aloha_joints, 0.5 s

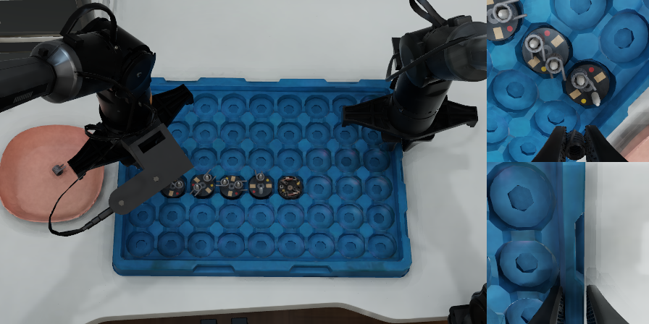R joints 10 106 -44 -3 31 20, 271 -249 30, 1 0 -100, -9 -100 0, 12. L joints -40 113 -65 3 49 103, 257 85 67, 2 0 -100, -55 84 -1, 10. Camera -160 -11 970, 40 -3 -91, -8 -100 0
[-0.695, 1.978, -1.141, 0.052, 0.852, 1.801, 0.10, 0.166, 1.855, -0.777, -0.057, 0.546, 0.349, 0.12]

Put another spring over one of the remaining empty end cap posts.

[-0.885, 2.129, -1.410, 0.034, 0.987, 1.791, 0.05, 0.166, 1.855, -0.777, -0.057, 0.546, 0.349, 0.00]
